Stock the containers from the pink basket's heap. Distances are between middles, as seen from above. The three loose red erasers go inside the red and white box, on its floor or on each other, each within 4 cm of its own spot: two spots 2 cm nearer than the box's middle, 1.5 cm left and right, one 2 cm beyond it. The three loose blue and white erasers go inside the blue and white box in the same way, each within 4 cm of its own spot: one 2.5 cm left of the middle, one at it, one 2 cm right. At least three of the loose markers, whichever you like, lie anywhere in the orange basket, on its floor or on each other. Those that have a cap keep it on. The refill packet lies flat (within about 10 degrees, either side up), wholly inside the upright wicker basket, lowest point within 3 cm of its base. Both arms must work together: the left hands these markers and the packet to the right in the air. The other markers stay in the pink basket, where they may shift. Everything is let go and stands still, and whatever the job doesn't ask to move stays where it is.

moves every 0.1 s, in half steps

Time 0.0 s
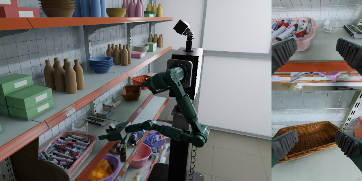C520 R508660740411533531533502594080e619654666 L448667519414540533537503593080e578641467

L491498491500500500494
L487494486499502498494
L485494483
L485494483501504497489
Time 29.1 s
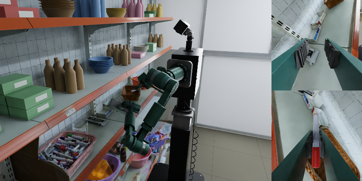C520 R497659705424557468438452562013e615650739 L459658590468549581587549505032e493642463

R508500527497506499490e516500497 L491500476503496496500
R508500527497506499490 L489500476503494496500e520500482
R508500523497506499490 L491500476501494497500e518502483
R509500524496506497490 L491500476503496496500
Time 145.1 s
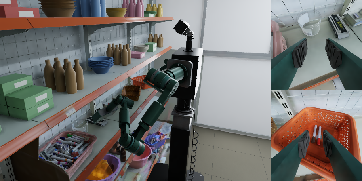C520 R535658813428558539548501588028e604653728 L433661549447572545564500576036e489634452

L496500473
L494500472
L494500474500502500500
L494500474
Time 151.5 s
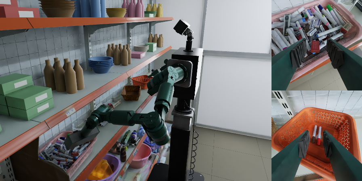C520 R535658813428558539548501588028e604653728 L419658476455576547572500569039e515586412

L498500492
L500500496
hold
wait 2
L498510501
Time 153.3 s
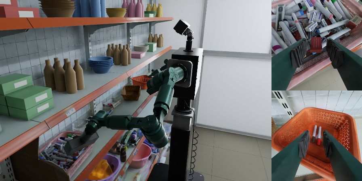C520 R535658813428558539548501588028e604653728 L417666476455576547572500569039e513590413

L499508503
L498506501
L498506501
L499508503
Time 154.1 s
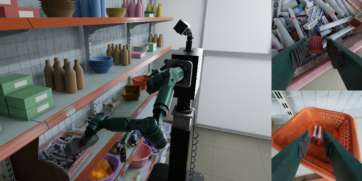C520 R535658813428558539548501588028e604653728 L417669477455576547572500569039e513592414

L498502501501500502461
L500500500501500502461
L500500500500500500471
L500500500500500500475
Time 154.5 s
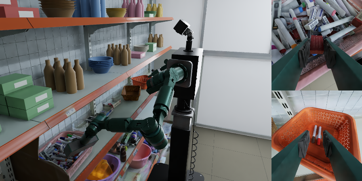C520 R535658813428558539548501588028e604653728 L416669476454575547572501569026e513592414

L500500500500500500475
L500500500500500500475
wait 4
L498488501
L499476503
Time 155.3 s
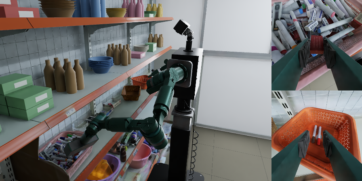C520 R535658813428558539548501588028e604653728 L416667477454575548572500569025e513592413

L501476502503500501490
L501476502
L501474506
L499474507501500502490
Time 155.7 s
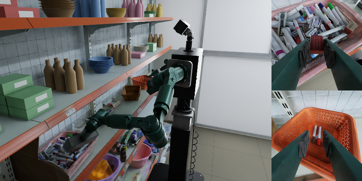C520 R535658813428558539548501588028e604653728 L416662478454574549572500569025e514590413

L499474507
L502486504
L503494512503500501490
L503492521
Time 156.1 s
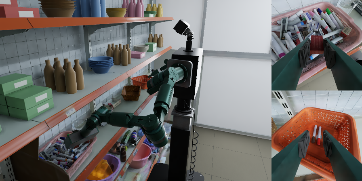C520 R535658813428558539548501588028e604653728 L417658481453573549572499569025e514589412

L505490524
L503490521501500502490
L503496521
L505500524
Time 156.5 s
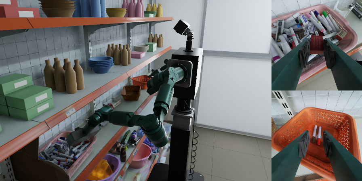C520 R535658813428558539548501588028e604653728 L418658485453573550572499570025e513589413

L506500526
L506500526501500502490
L504500527
L504500527
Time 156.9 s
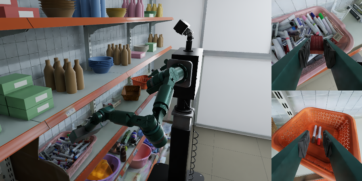C520 R535658813428558539548501588028e604653728 L419658491452572550572499570025e512590413

L504500527501502502490
L503500516
L503500516
L505502524
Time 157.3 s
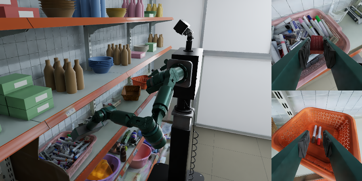C520 R535658813428558539548501588028e604653728 L420657496452572551572500569025e511592414

L505500529501500502490
L504500527
L506500526
L506500526501500502490
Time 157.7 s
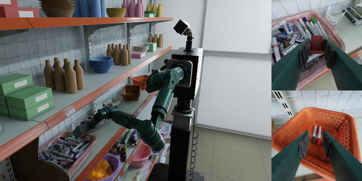C520 R535658813428558539548501588028e604653728 L421657502451571551572500569025e510597416

L504500527
L504502518
L501500517
L504502522
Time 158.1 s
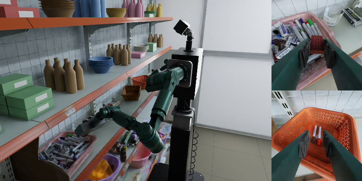C520 R535658813428558539548501588028e604653728 L422658507451571551572500569025e509601417

L506500526501500502490
L506500526
L504500527
L504500527501500502490
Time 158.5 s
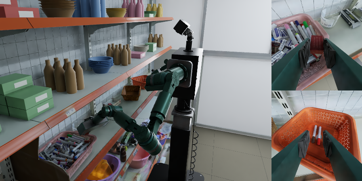C520 R535658813428558539548501588028e604653728 L423658512451570551572500569025e507606420

L504500527
L504500518
L504500518
L505502524501500502490
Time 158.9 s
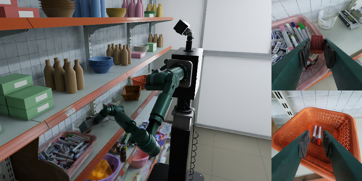C520 R535658813428558539548501588028e604653728 L425658517450570552572500569025e506610423

L504500527
L504500527
L504500527
L504500527503500501490
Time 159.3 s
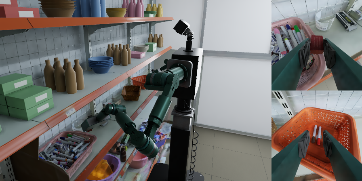C520 R535658813428558539548501588028e604653728 L426659523450569552572500569025e504615426

L506500526
L504500518
L502500519
L505502524
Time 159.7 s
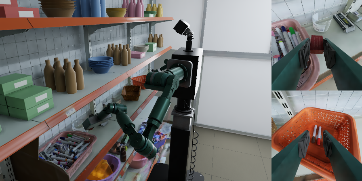C520 R535658813428558539548501588028e604653728 L427659528450569553572500569025e503620430

L506500526
L506500526501500502490
L504500527
L504500527
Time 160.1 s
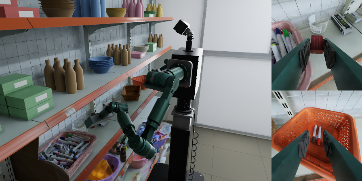C520 R535658813428558539548501588028e604653728 L428659533449568553572500569025e501624434

L504500527501500502490
L504500518
L504500518
L505500524
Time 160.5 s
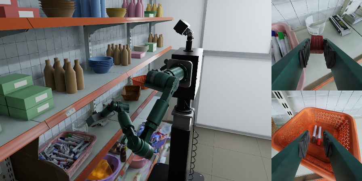C520 R535658813428558539548501588028e604653728 L429659538449568553572500569025e499628438

L505500529503500501490
L504500527
L506502526
L506502526
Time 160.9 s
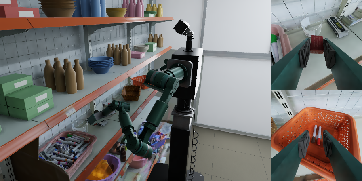C520 R535658813428558539548501588028e604653728 L430660544449567554572500569025e498632443

L504500527
L502500519
L504500518501500502490
L504500522
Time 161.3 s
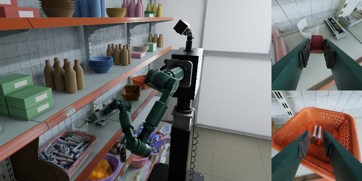C520 R535658813428558539548501588028e604653728 L431660549448566554572500569025e497635448

L506500528
L506500528501500502490
L506500526
L504502527
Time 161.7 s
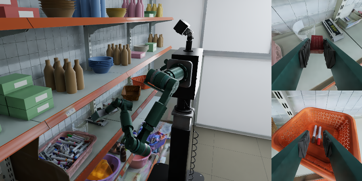C520 R535658813428558539548501588028e604653728 L433660555448566554572500569025e495639453

L504502527503500501490
L504500518
L504500518
L505500524
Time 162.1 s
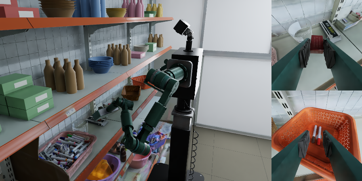C520 R535658813428558539548501588028e604653728 L434660560448565555572500569025e495641458

L506500526
L504500527
L504502527501500502490
L506500528e508520532
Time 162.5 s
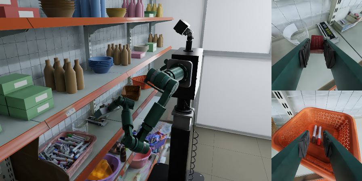C520 R535658813428558539548501588028e604653728 L435661565447564555573500569025e494644464

L506500528e507520534
L504500518
L504500518
L505502524501500502490
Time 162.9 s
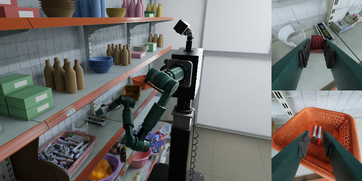C520 R535658813428558539548501588028e604653728 L436661570447564556572500569025e495646470

L504502527
L504500527
L506500526
L506500526503498501490
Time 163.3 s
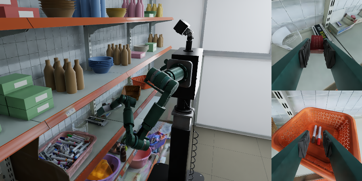C520 R535658813428558539548501588028e604653728 L437661576447563556572500569025e495648475

L506500526e511514528
L506502526
L506502526
L505500524
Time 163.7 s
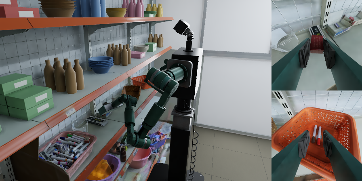C520 R535658813428558539548501588028e604653728 L438661582446563556572500569025e496650481

L505500524501500502490
L506500526
L506500528
L506500528
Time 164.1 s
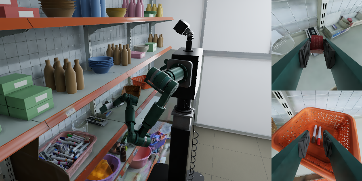C520 R535658813428558539548501588028e604653728 L440662587446562556572500569025e496651487

L505500524503500501490e512508525
L505500524e514510525
L506500526
L505500529
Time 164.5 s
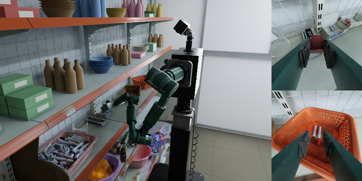C520 R535658813428558539548501588028e604653728 L441662593446562557572500569025e498653492

L505500529
L505500524
L505500524501500502490
L506500526
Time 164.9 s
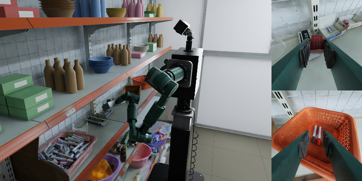C520 R535658813428558539548501588028e604653728 L442662598445561557572500569025e498653497

L506502528
L506502526
L505500524503500501490
L506500526
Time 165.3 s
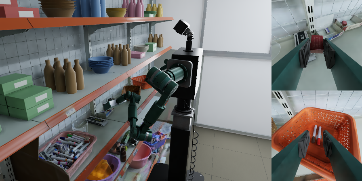C520 R535658813428558539548501588028e604653728 L443663604445561557572500570025e498653502

L506500528
L505498529
L504500527
L505500524501500502490e515504522
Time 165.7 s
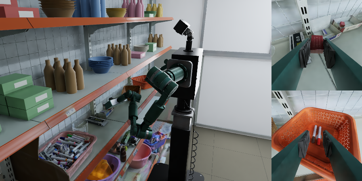C520 R535658813428558539548501588028e604653728 L444663610445561557572500570025e499653507

L506500526e515504522
L506500528
L508500527501500502490
L506500528
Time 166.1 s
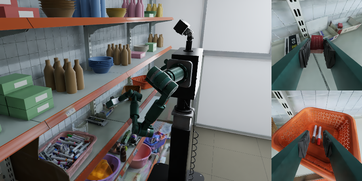C520 R535658813428558539548501588028e604653728 L445663615444560557572500570025e501653512

L505502524
L506498526
L506500528503500501490
L506500528
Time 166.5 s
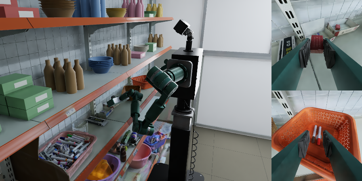C520 R535658813428558539548501588028e604653728 L447664621444559558572500570025e502652516

L506500526
L505498524
L506500526
L505500529501500502490
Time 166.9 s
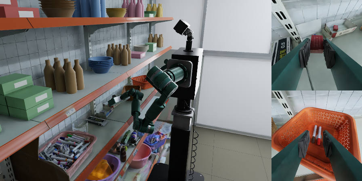C520 R535658813428558539548501588028e604653728 L448664626444559558572500570025e502651521

L505500529
L506500526
L506500526
L506498526503500501490
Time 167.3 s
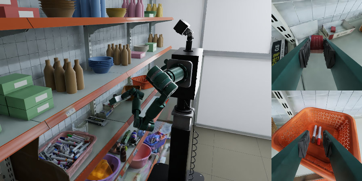C520 R535658813428558539548501588028e604653728 L449664632443558558572500570025e503650525

L506498526
L506500528e487490515
L506500528e484488514
L503500525501502502490
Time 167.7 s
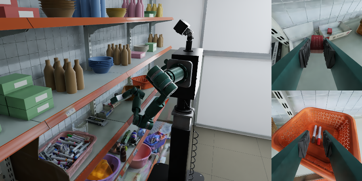C520 R535658813428558539548501588028e604653728 L450664638443558559572500570025e502648529

L506500526
L506500526
L506498528501500502490
L506498526e485486516
